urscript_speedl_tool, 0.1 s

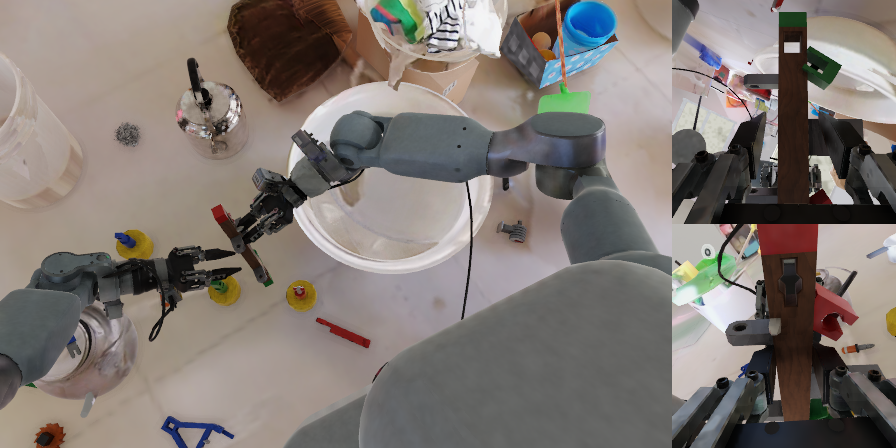R -188 883 260, -77 32 -56, -42 40 81, 28. L -206 931 227, 89 39 25, -41 40 82, 43. Camera 1198, 0 95 31, 100 0 0

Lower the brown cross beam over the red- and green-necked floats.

speedl(in_tool([0.000, 0.000, 0.000, 0.00, 0.00, 0.00]), a=5) # right
rq_move(255) # right
speedl(in_tool([0.002, 0.002, -0.019, 0.00, 0.06, 0.03]), a=5) # left
rq_move(103) # left
